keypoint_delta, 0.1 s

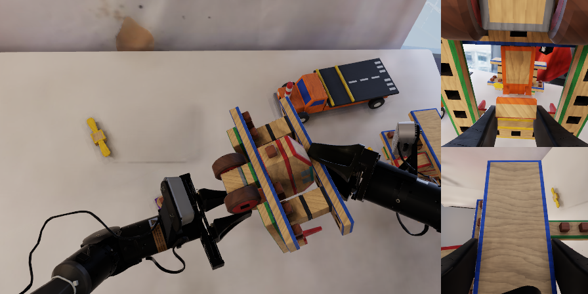R 151 520 261, -85 19 50, 25 97 6, 63. L 31 600 217, 93 6 36, 36 -3 -93, 32. Camera 845, 0 88 48, 100 0 0

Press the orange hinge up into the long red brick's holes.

R496497497507533496483456490 L505514497497517498503516490
